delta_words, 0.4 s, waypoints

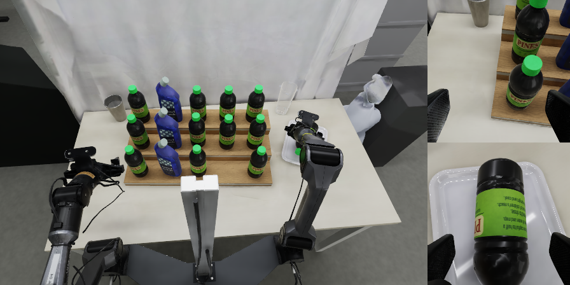R 416 883 635, 44 76 49, 84 -15 -53, 86. L -357 686 382, -12 63 77, 99 2 13, 87. Camera 976, 0 83 56, 100 0 0

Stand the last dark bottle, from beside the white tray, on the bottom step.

R right 16 down 60 away 13 tipaway 1 cw 1 tipleft 1 open 1 L right 0 tipaway 0 open 1
